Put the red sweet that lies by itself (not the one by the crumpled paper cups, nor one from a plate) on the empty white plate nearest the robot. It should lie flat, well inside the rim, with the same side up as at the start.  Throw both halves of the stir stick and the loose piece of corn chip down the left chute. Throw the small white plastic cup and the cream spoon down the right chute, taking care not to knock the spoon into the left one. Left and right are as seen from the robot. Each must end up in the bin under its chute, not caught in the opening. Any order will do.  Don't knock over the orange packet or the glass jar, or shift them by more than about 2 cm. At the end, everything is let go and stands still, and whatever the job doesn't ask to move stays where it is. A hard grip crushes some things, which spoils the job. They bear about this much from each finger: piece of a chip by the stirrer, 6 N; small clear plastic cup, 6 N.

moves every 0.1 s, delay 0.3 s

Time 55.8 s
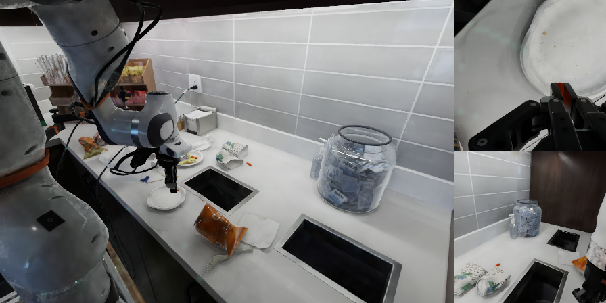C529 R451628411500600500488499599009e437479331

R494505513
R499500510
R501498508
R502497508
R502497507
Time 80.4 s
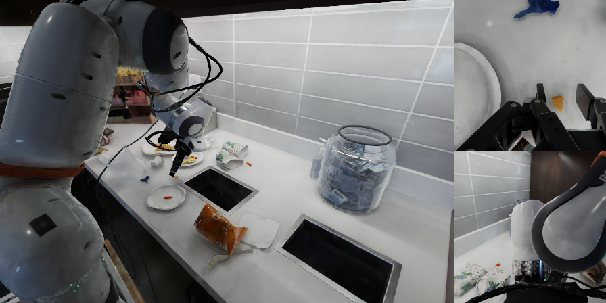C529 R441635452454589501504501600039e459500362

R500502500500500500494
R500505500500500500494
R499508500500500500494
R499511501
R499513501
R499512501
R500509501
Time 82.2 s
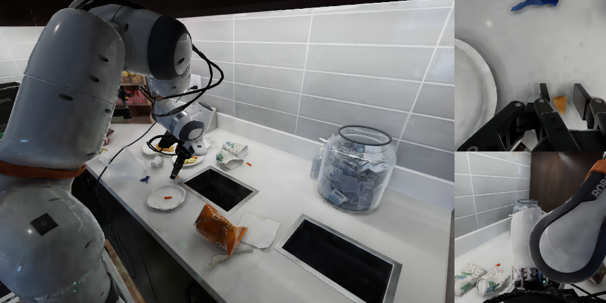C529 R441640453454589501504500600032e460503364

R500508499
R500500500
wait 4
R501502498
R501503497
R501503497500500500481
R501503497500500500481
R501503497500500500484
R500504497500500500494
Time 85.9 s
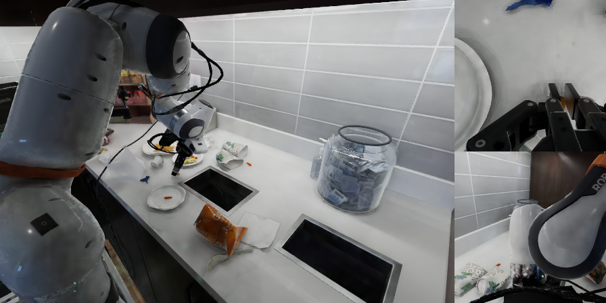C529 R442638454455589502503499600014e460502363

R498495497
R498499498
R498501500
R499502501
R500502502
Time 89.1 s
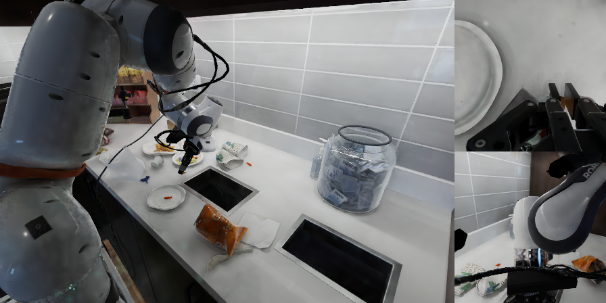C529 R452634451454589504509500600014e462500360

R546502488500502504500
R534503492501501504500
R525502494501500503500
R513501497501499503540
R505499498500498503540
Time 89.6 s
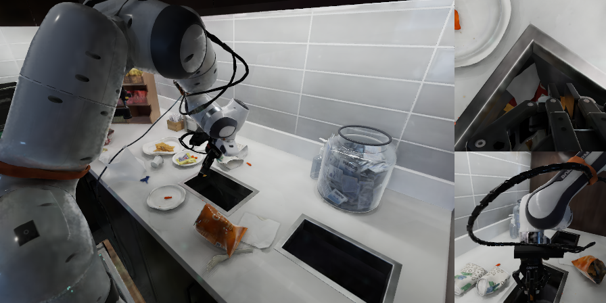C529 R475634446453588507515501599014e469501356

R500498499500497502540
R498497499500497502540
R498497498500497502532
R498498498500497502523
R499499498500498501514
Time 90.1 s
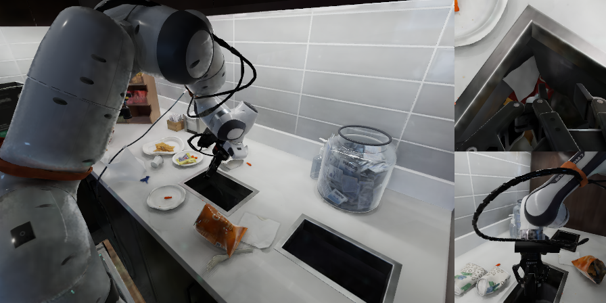C529 R479635446452587508516500599039e471502356

R500499499500499501505
hold
hold
hold
hold
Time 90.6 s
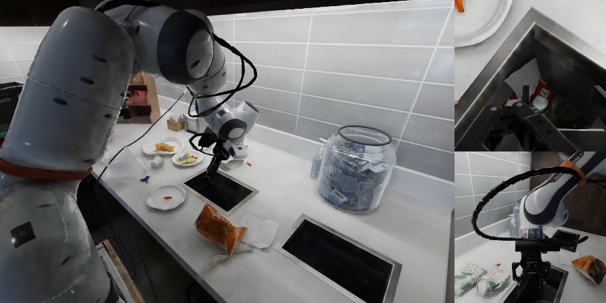C529 R479634445450586507514501599067e471503356

hold
hold
hold
hold
R491498505501501501500
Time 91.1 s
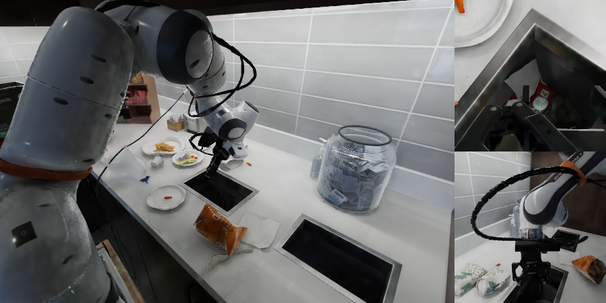C529 R478634445450586506514501599067e471503357

R480495510502502503500
R464490519504504506500
R451487525506505508500
R440485530507506510500
R434484532508506510500
R431485533508506510500
R431487533508506510500
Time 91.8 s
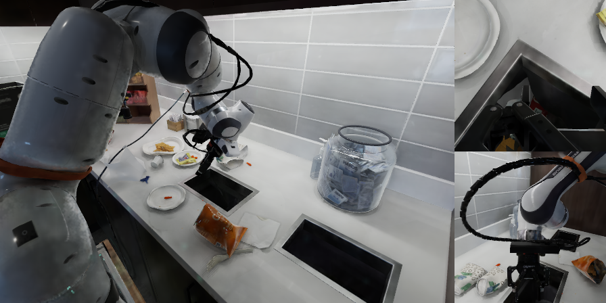C529 R468631452443582512518498598067e470503357

R434493531507506509500
R437498530506505508500
R445505525505504506500
R452509522504503505500
R465510519503502504500
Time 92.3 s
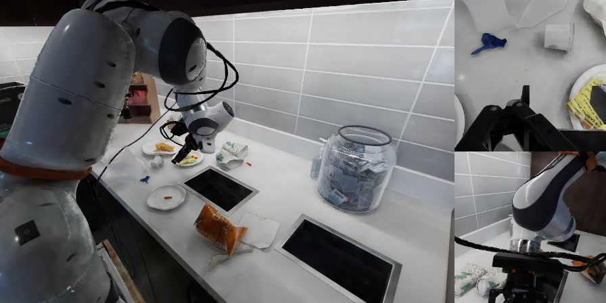C529 R441624466433570523525492596067e467503360

R474509517502501503500
R487506513
R495504510
R500502507
R501500505
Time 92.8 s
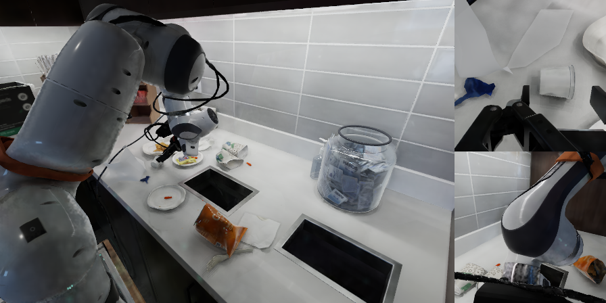C529 R424626472428564526527491596067e466507365

R501500504
R501500503
R500500502
hold
hold
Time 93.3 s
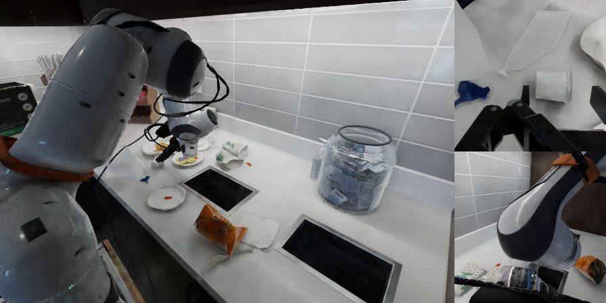C529 R423627474428564527527491596067e466509367

R501500498
R502500498
R502499498
R501500498
R499500497
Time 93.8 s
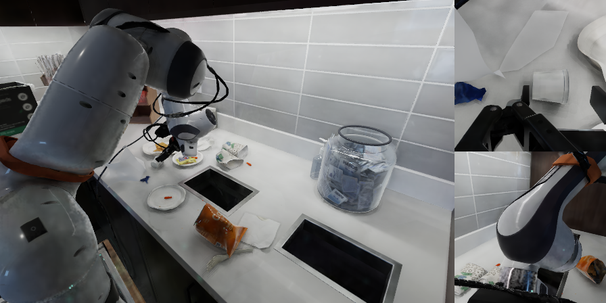C529 R423627475428564528528490595067e466509367

R499500497
R499500498
hold
hold
hold
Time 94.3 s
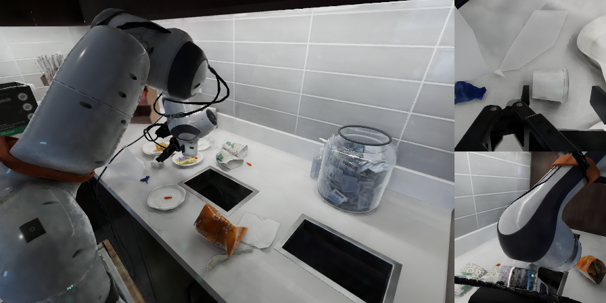C529 R424627475428564528528490595067e467509367

R495507500
R490514501
R486520504
R484523507
R485521508
R487517510
R492510511
R495506512
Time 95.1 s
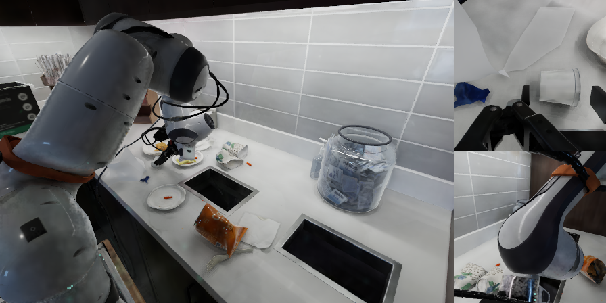C529 R420632473428564527528491596067e467512368

R498503511
R499502510
R499502510
R498502509
R498503508501500499479
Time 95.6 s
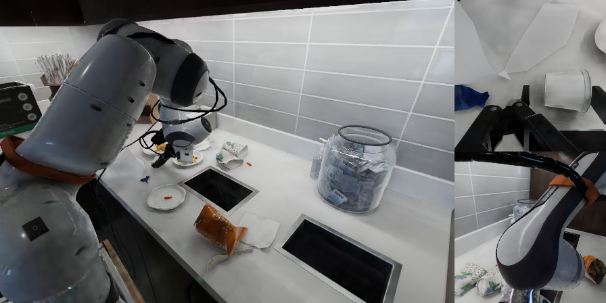C529 R418635474428564527527491596067e467514370

R499503505500500499479
R500503503500500499482
R502502501500500500492
R502501500
R502500499
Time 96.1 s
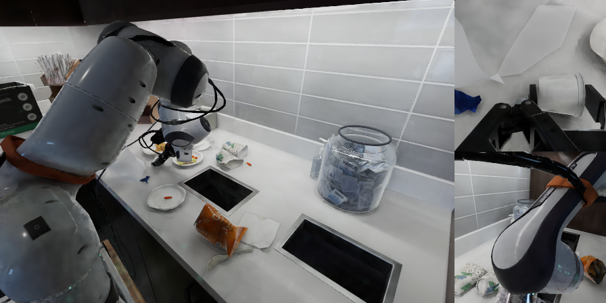C529 R417635476428564528528490596049e467515371

R501497498
R500493498
R499488498
R499483498
R499481497
R498479496
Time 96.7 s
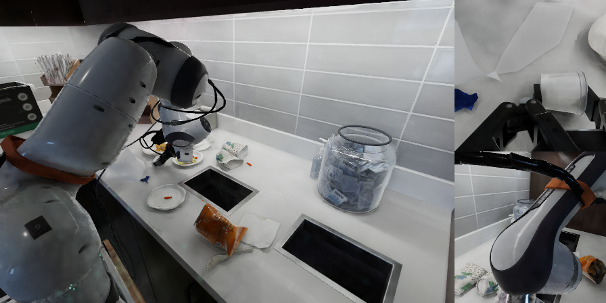C529 R418635477429564528528490595045e466515371

R497480494
R497483493
R497486492
R497489491
R497490491
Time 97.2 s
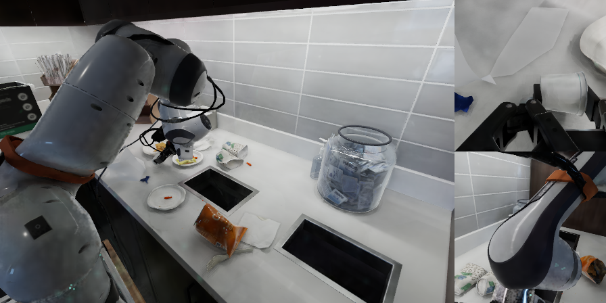C529 R418632478429564529528488595045e466514371

R497490491
R498491491
R499493492
R500496493
R501499495
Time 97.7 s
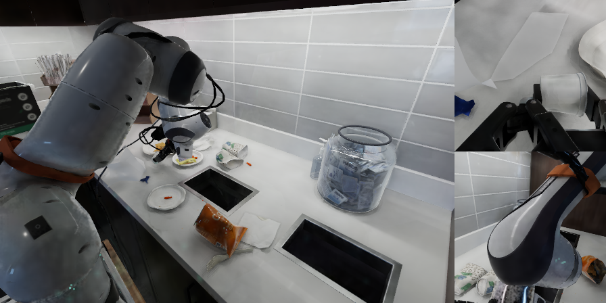C529 R418630478428564529528489595045e465513370

R502500498
hold
hold
R499501502
R499501502
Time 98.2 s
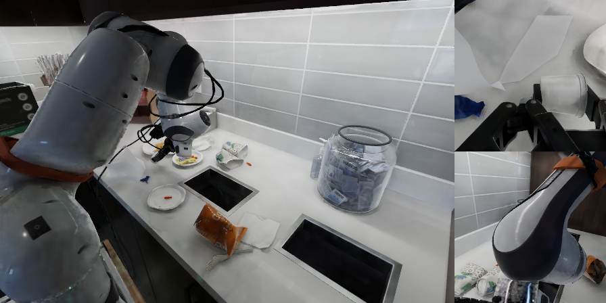C529 R418629476428564528528490596045e465510369

R499501502
R499502502
R500502502
R500502502
R500502502
R500502502
R500502502
R500502502
R500502502
R500501502
R500501502
R501500503
R501500502
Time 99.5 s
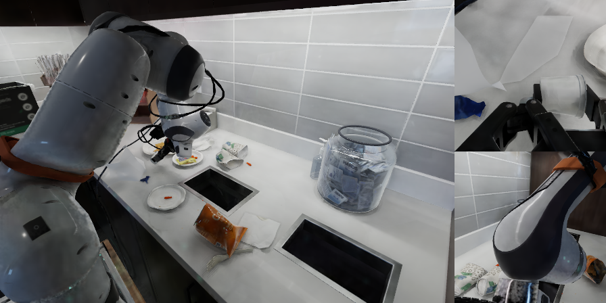C529 R417629476428564527528490596045e465511369

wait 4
R505496496
R510493492
R520486484
R528480476499500499500
R536475462498500498500
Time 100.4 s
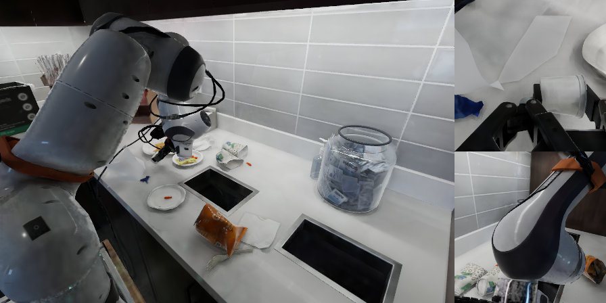C529 R418629476428564528528490595045e466510368

R542473449497500496500
R546476434496501493500
R549481423495502491500
R550485415494503489500
R550487411493504488500
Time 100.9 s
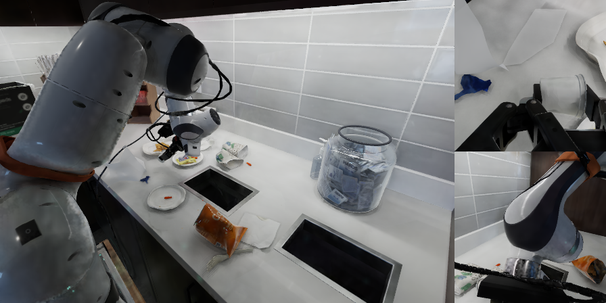C529 R429624471429564529529489595045e467505362

R551487411493504488500
R551486413493504488500
R553486415493504488500
R555486417493504488500
R556486419493504488500
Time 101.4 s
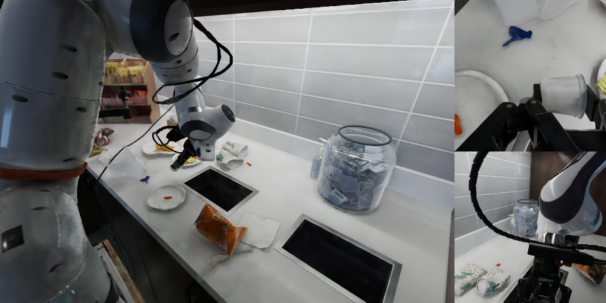C529 R449622447438573528532491594045e463492348

R557485421493503489500
R559485425493503489500
R560486429493503490500
R563489435493503490500
R565491440493504490500
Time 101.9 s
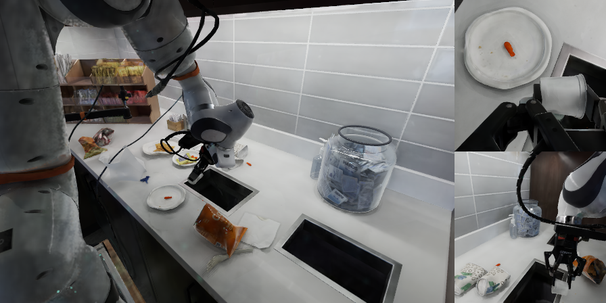C529 R474619419451584525536493593045e455483334

R568494446493504490500
R569496451493504491500
R573499459493504491500
R577501465493505491500
R578507468493505491500
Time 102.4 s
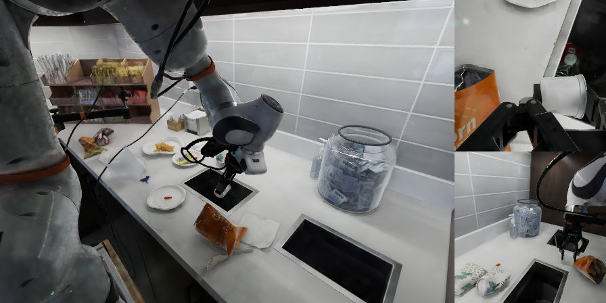C529 R500618399464591520539495592045e454481328

R580512468493505492500
R579517466493505493500
R579520464494505493500
R578523461494504494500
R576524458495504494500
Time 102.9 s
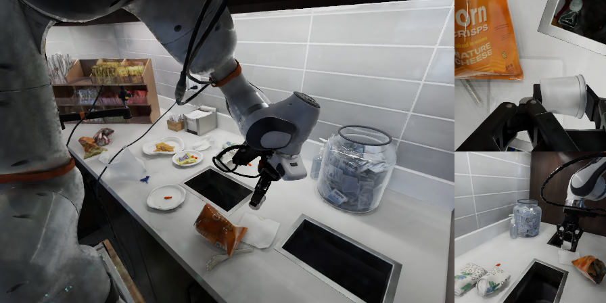C529 R526618386475596515542497591045e461483327

R573525457495503495500
R570525457496502495500
R562522462497501496500
R555520466497501496500
R544515474498500496500
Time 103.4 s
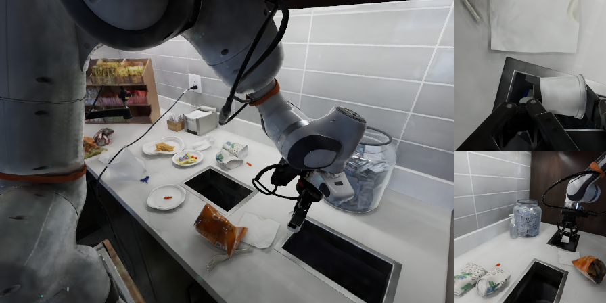C529 R555627368483598509547499588045e476491327

R535511480498500497500
R523506489499499498526
R514502494499499498526
R508499497499499499523
R505498497499499499514
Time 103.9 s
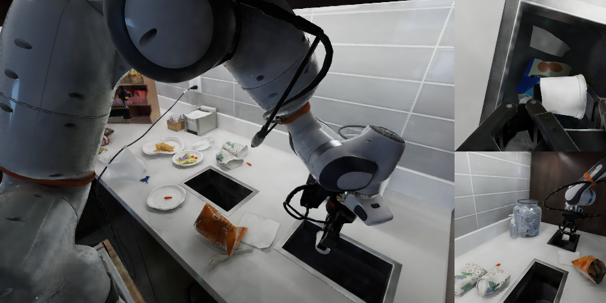C529 R569633359486599508548500588047e485497327

R504498497
R503498496
R502499497
R501499497
R500499498
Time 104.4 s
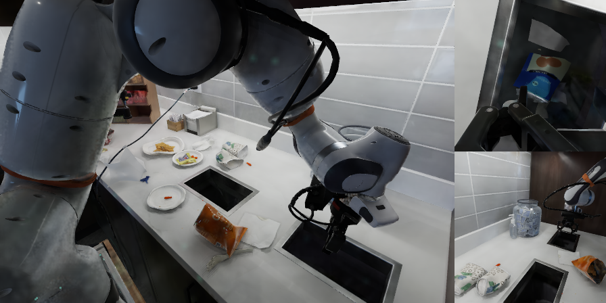C529 R571633359487599507547500588072e486499327

hold
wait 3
R501490497499500498500
R501480493498500497500
R502464489497501495500
R501450486496501493500
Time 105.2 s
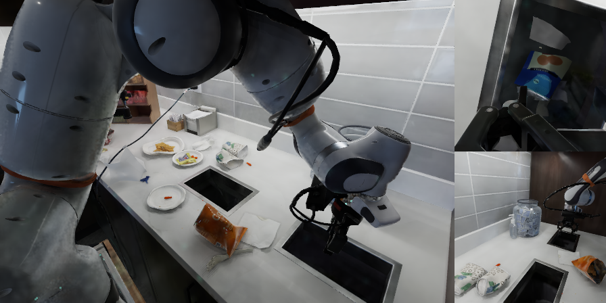C529 R572633358488599506547500588072e485498327

R497446485496502493500
R492446485496502493500
R488456488496502495500
R486465491497502496500
R485479495498502498500
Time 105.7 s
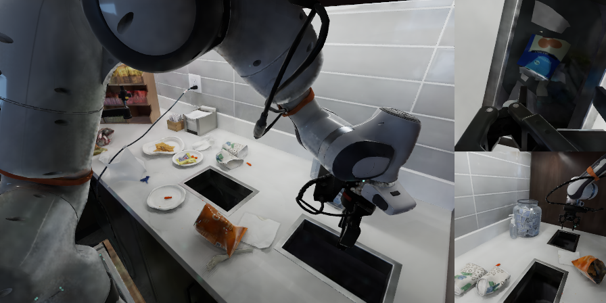C529 R577621353495600503546499589072e481494325

R485489498
R486496499
R488498500
R490498500
R494497500
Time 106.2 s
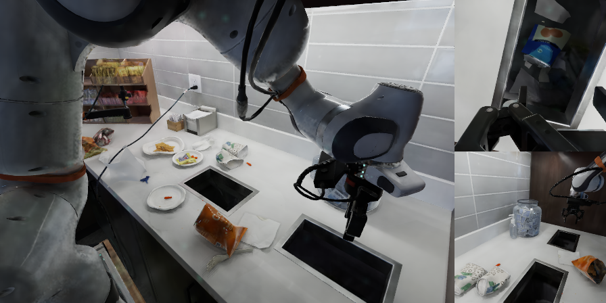C529 R576611350500600501546499589072e474489323

R497497500
hold
hold
R502501500
R502502500
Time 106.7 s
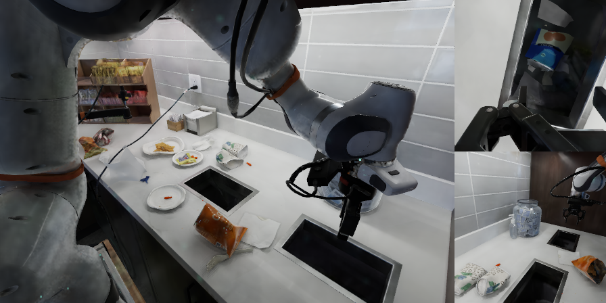C529 R573610350500600500547500588072e472487323

R502502501
R502502501
R502502501
R502501501
R502501501
R502501501
R502501501
R502501501
R502501501
R502501501
R502501501
R502501501
R502501501
R502501501
R502500501
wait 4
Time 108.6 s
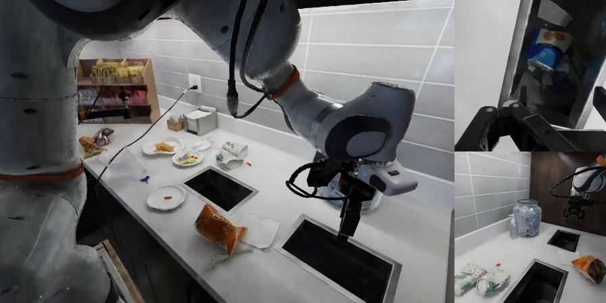C529 R573610350500600500547500588072e472487323

hold
hold
hold
hold
hold
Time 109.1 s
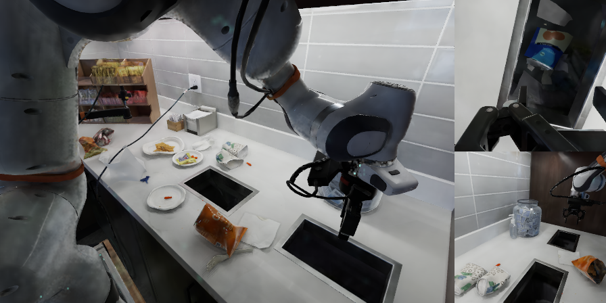C529 R573610351500600500547500588072e472488323

hold
hold
hold
hold
hold
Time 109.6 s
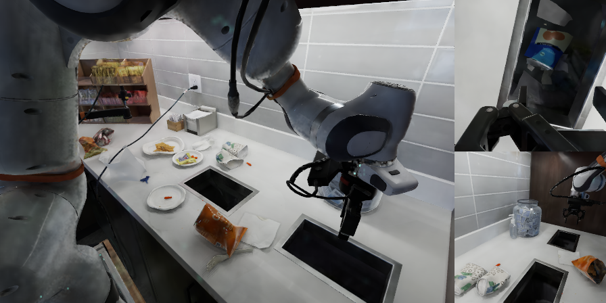C529 R573610351500600500547500588072e472488323

hold
hold
hold
hold
hold
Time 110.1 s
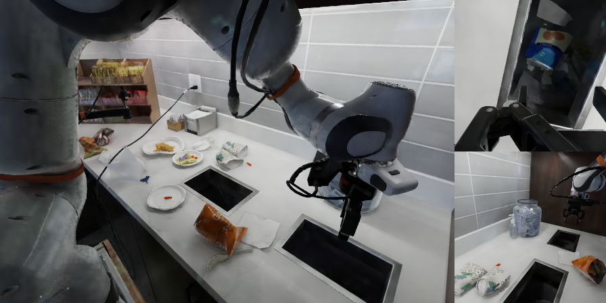C529 R573610351500600500547500588072e472488323

done
